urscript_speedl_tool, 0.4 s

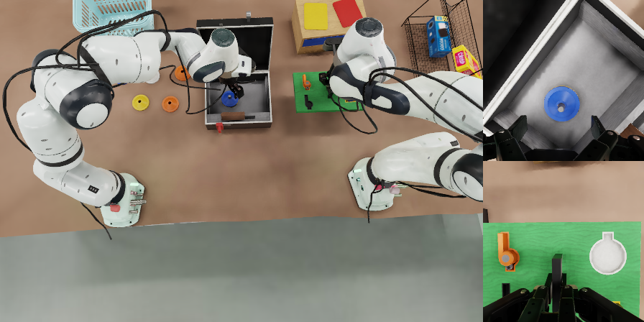R 334 1025 499, 0 100 0, 100 0 4, 13. L -60 1113 529, 1 100 0, 66 0 -75, 89. Camera 1217, -1 98 20, 100 1 0

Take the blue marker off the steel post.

speedl(in_tool([-0.001, 0.000, 0.001, 0.00, 0.00, 0.00]), a=5) # right
rq_move(254) # right
speedl(in_tool([-0.009, 0.000, 0.089, 0.01, -0.01, 0.04]), a=5) # left
rq_move(0) # left
